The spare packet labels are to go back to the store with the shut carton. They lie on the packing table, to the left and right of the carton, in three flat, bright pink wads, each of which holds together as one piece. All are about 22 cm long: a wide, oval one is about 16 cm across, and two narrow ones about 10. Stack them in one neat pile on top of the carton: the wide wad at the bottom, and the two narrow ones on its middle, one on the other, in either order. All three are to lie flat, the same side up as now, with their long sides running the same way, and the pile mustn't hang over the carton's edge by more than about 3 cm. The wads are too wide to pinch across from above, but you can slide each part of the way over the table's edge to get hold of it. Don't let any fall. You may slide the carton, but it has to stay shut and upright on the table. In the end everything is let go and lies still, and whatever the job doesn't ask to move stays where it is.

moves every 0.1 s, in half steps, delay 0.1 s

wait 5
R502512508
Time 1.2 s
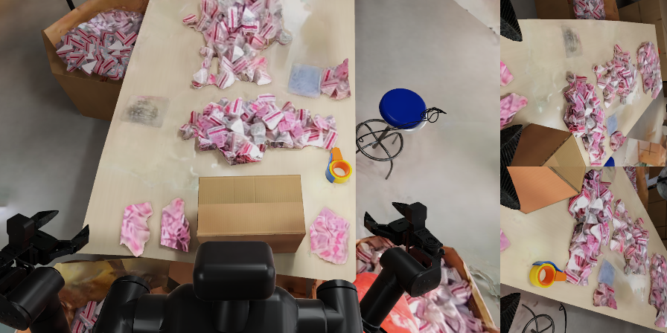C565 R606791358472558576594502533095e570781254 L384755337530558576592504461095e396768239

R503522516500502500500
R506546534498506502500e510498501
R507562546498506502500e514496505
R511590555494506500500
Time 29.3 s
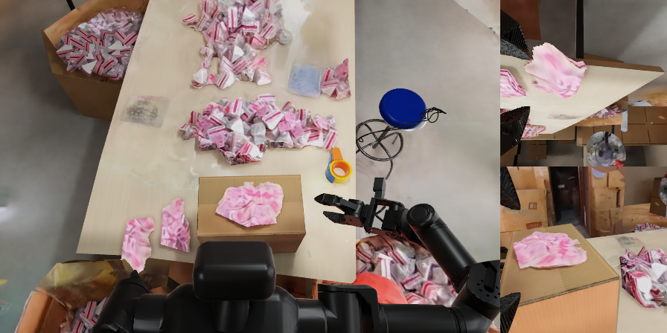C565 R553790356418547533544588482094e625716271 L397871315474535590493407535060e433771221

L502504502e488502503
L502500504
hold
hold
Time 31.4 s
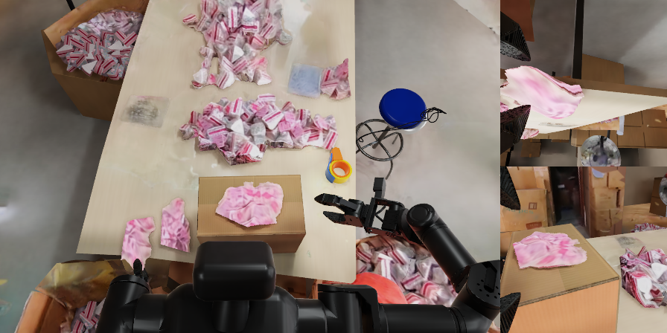C565 R553790356418547533544588482094e625716271 L393888330473535590490406533057e423783250

hold
L498500502500500500474
L498500502500500500474
L498498502500500500462
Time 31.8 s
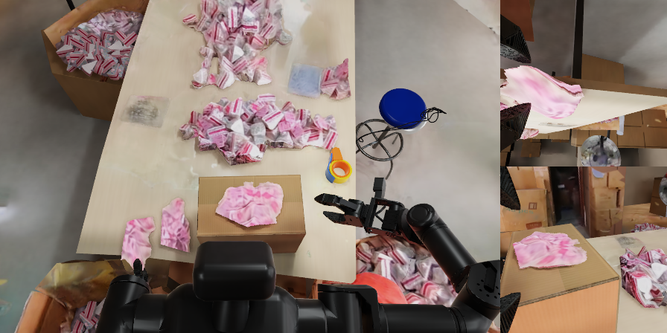C565 R553790356418547533544588482094e625716271 L393888330473535590490406533045e423783250

L500498500500500500474
L500500498500500500471
L498502496500500500476
L498498496500500500477
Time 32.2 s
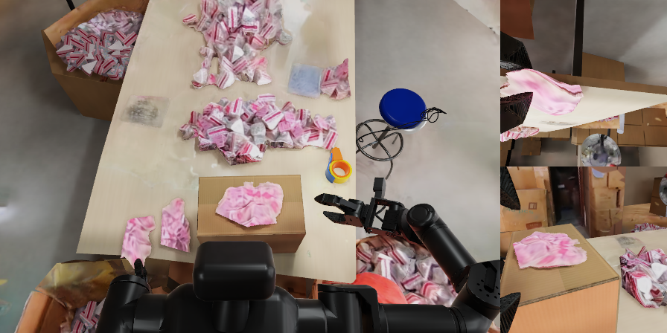C565 R553790356418547533544588482094e625716271 L393887331473534590490406532024e423783250

L500496496500500502477
L500484496506500502478
L500472498510500503490e487494489
L500452500516500505480e485490475
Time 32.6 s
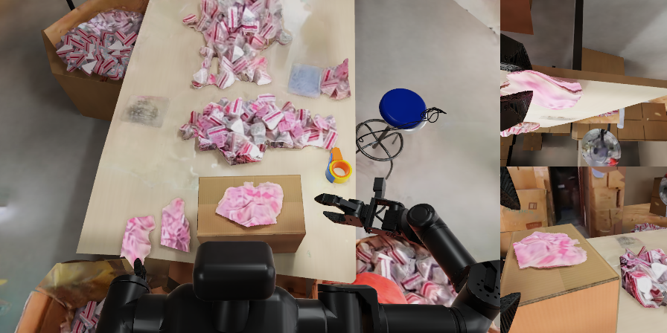C565 R553790356418547533544588482094e625716271 L392884331472530591491405529020e422782248

L506436502520502507482
L508420508524502507485
L505404514526504507486
L509392525522512505486
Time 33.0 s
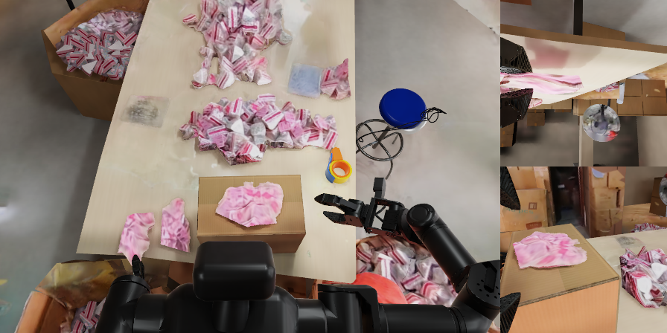C565 R553790356418547533544588482094e625716271 L394870333472515595496401514015e420779241

L512384529518518505486
L520378535512526503490
L528380540506532502490
L532376542504538502490
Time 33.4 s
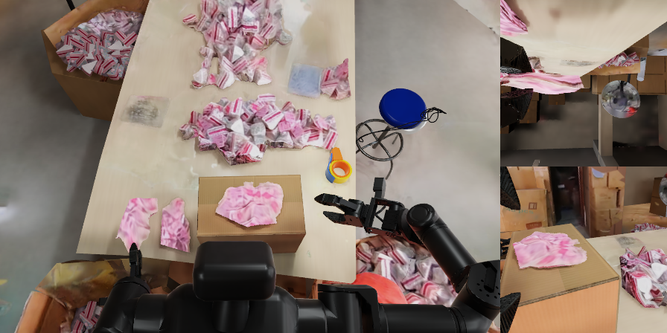C565 R553790356418547533544588482094e625716271 L398848340486505599499400505015e412772230

L536376544502540502490
L536374540502540502490
L536372538502540500490
L534374530500540500490
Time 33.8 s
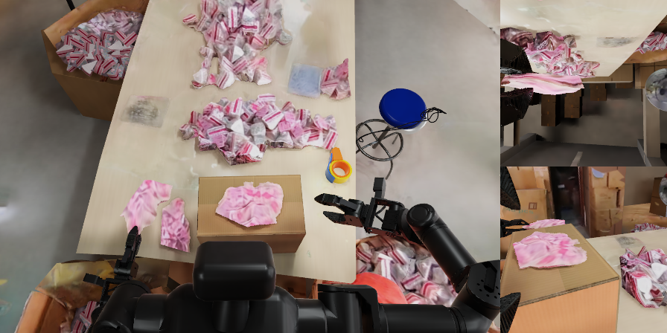C565 R553790356418547533544588482094e625716271 L406821350518504598500400504014e393757226

L534374528502540502490e433428508
L547392521502540502490e447442515
L553406517502538502490
L573436514500538502490
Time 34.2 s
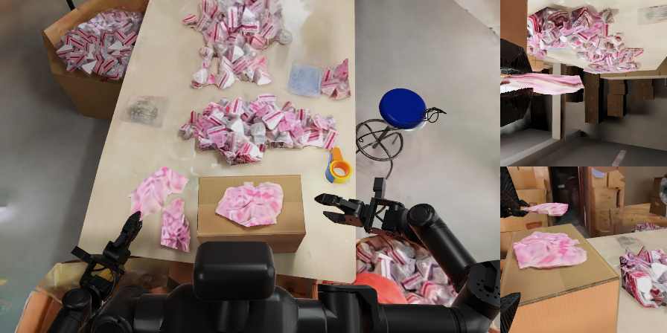C565 R553790356418547533544588482094e625716271 L415801354542504591501400504014e382746229

L589456513500538502490
L607478512500538502490
L617488513502540500490
L623494513502540500490
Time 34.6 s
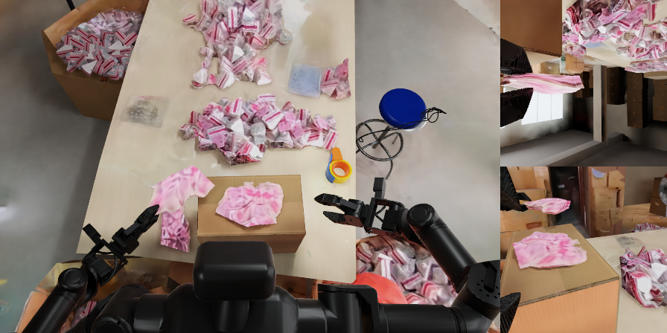C565 R553790356418547533544588482094e625716271 L434794356565505576503400504014e374743239

L621494517500538502490e500540578
L621492515500538502490e512550579
L619486519504538500490
L613490520504536500490
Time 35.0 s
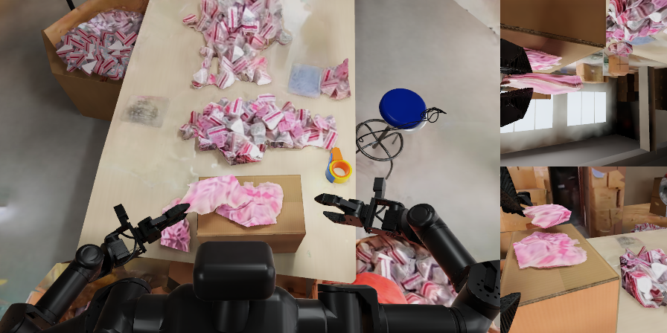C565 R553790356418547533544588482094e625716271 L461795357585508552506400504014e375751257

L611492520502532500490
L597500518502526500490
L583504513502520502490
L559514511500510504490
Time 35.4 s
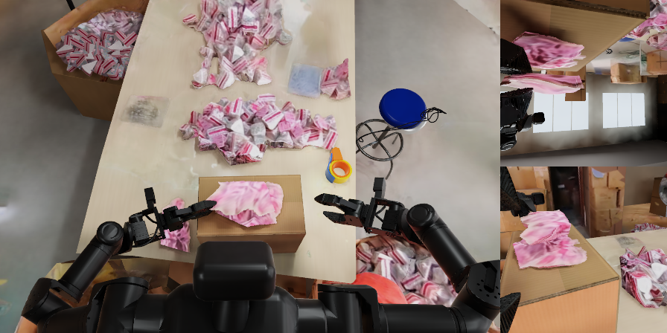C565 R553790356418547533544588482094e625716271 L479797359593509536508400503014e381760270

L544516507500506502490
L524518503500502502490
L514514503500500502490
L506510504
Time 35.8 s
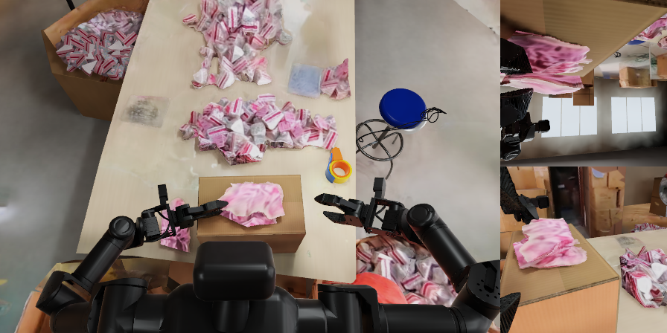C565 R553790356418547533544588482094e625716271 L487800360594511533511401503015e385764274

L502506502
hold
hold
L502496502
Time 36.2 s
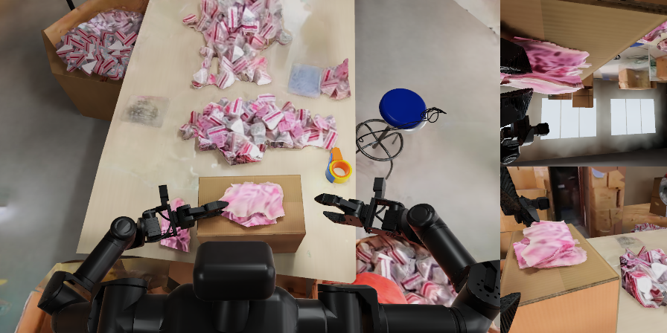C565 R553790356418547533544588482094e625716271 L487802360594512533511401504015e386765274

L502496502
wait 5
L500502500498498502490
L498504500
L498504500498496506514
L498506502497494510500
L504500500495496516513
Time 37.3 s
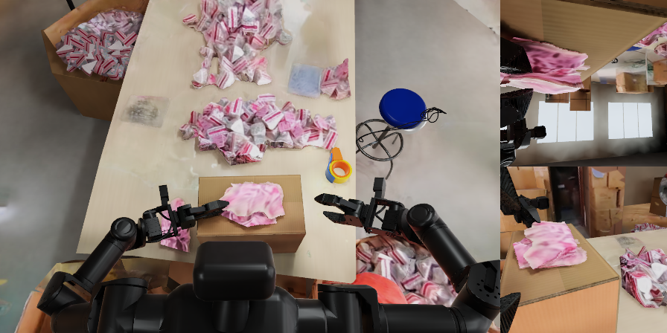C565 R553790356418547533544588482094e625716271 L487802360593515535514401505019e386765274

L504498500493498520507
L502490500493500520511
L500492500493500520509
L490492499497500514510
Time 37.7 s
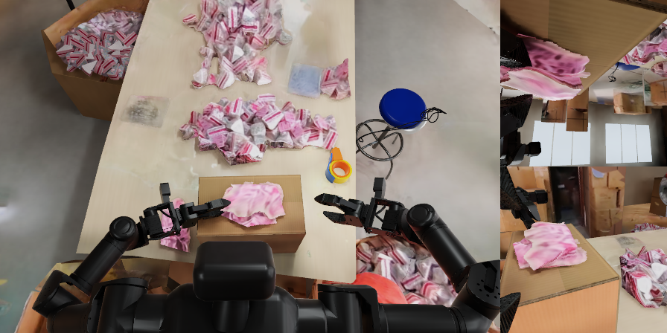C565 R553790356418547533544588482094e625716271 L488802360589530535527404512032e384763273

L480494495499500510506
L469500490498500508505
L465500486
L461502486
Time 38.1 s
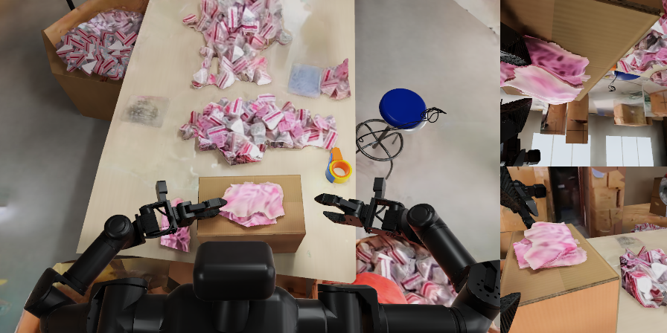C565 R553790356418547533544588482094e625716271 L484801359587535534533406513040e380759272

L463502486500500504500
L457496486
L453488483
L439478482498494506509
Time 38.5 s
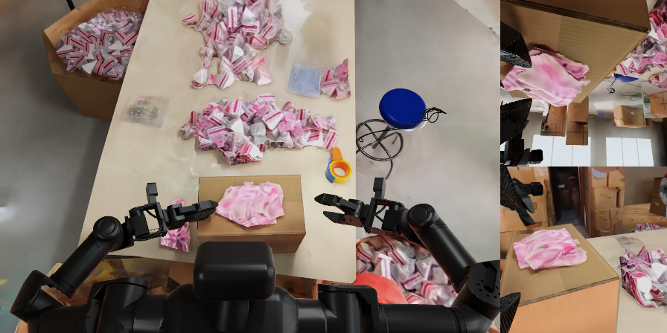C565 R553790356418547533544588482094e625716271 L477800356587536534534407513041e375752269

L429468480496490508509
L421472481495480512511e457412445
L419480483493472514507e477434419
L437492480491474512505
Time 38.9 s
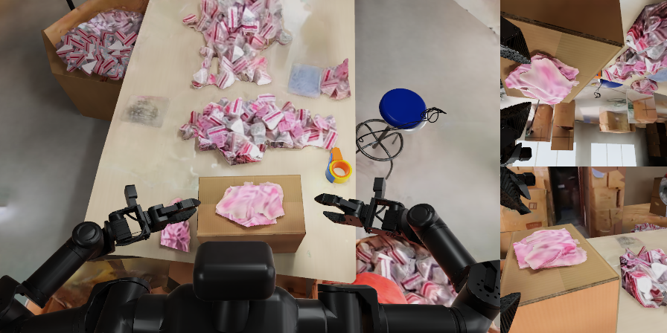C565 R553790356418547533544588482094e625716271 L462792355581541543536409518051e367739262

L455498485491478510500
L478500493496488506500
L492500498
hold
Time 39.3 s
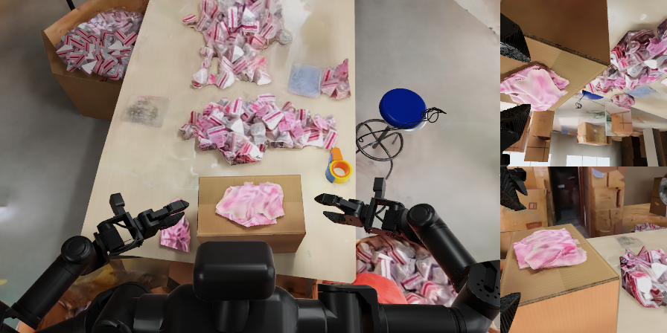C565 R553790356418547533544588482094e625716271 L455791353573547551538412527054e368736250

hold
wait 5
L496510506500500504500
L489518511502502508500
L481538525503504516500
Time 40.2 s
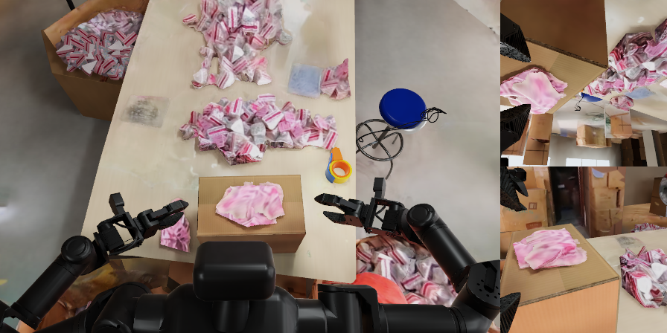C565 R553790356418547533544588482094e625716271 L454793354571548551541413526054e367736252

L472552534505504522500
L463570546506506532500
L457582554508508539500
L450590561508510543500
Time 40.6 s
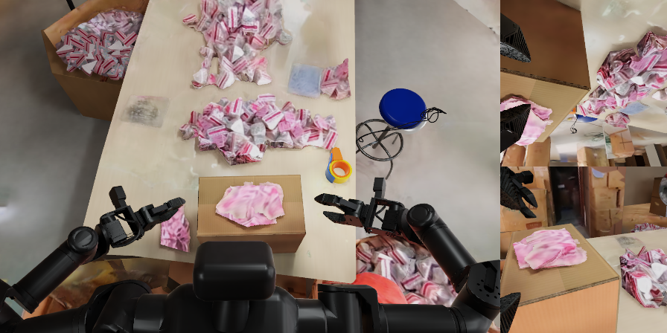C565 R553790356418547533544588482094e625716271 L447805361563560550558421522054e366733262

L448590565508510543500
L460588572510508541500
L466588574512508539500
L474594567510508539500
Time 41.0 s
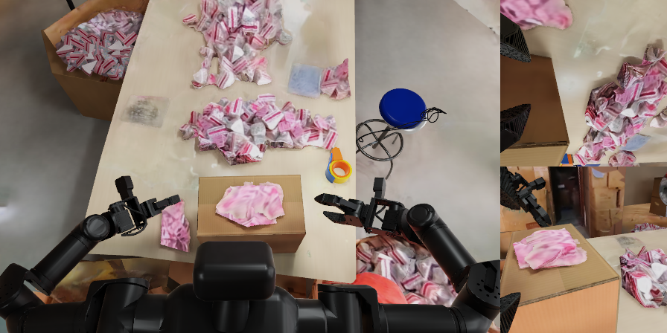C565 R553790356418547533544588482094e625716271 L436826373544574550581443513054e370744273

L476598563508508541500
L485602559508508539492
L487604559508508539492
L491606554506508538490e577564548
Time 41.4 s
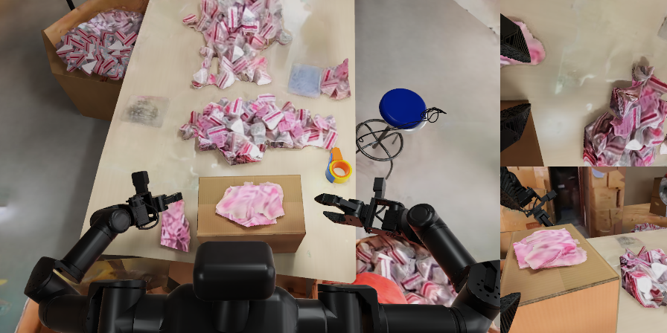C565 R553790356418547533544588482094e625716271 L430847385523581554595470505051e382758282

L493604552506508536494e585558549
L497596546504504528494
L496590542503504522500
L496568536503504514500
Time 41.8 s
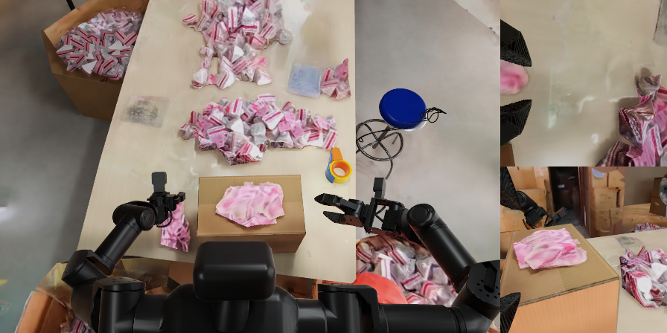C565 R553790356418547533544588482094e625716271 L427868395505582557600494499043e397768291

L496552528501502510500
L497534520
L501520512
L498506508
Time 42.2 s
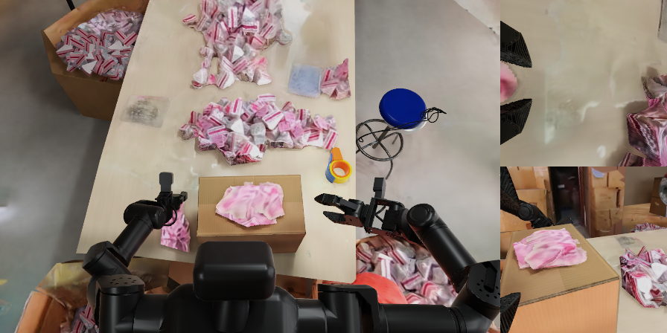C565 R553790356418547533544588482094e625716271 L426878400501582557600500498041e407771298

hold
L504500502
L504500502
hold
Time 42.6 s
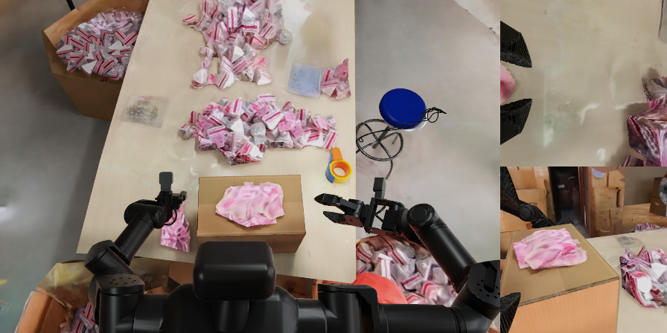C565 R553790356418547533544588482094e625716271 L426878400501582557600500498041e408771299

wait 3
L500508500
L500520500
L500534500
L500540500
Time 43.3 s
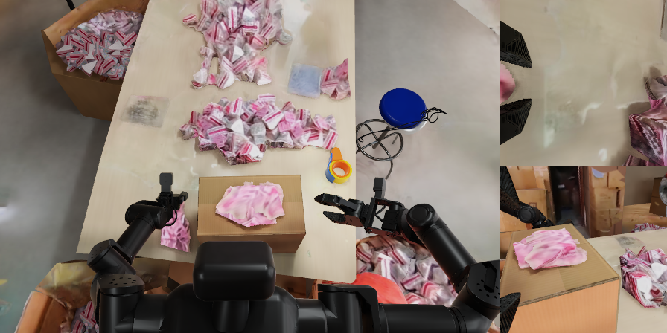C565 R553790356418547533544588482094e625716271 L426881401501582558600500498041e410771300

L500536496
L498528492
L499518484490500499500
L499512474480500501500
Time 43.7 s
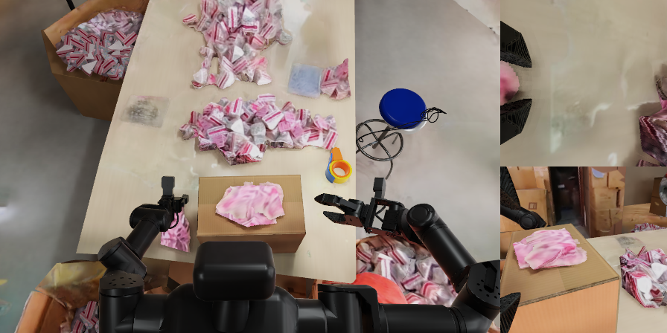C565 R553790356418547533544588482094e625716271 L426888399501583556600500498041e416772303

L504500470472500500500
L504496462468500500500
L505494452478500501500
L503494444488500501500
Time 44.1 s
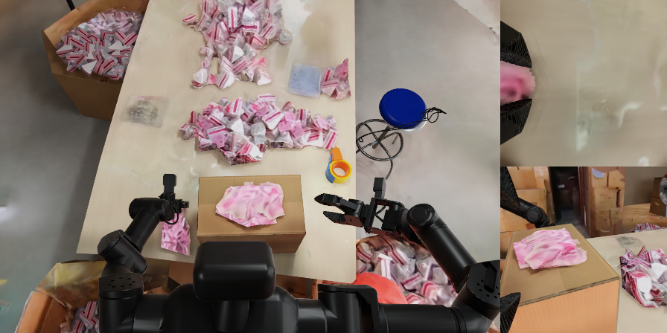C565 R553790356418547533544588482094e625716271 L427889391501592539600500498041e415770306

L504504428492500500500
L506506424
L506506422e468524428
L506506422e474522426
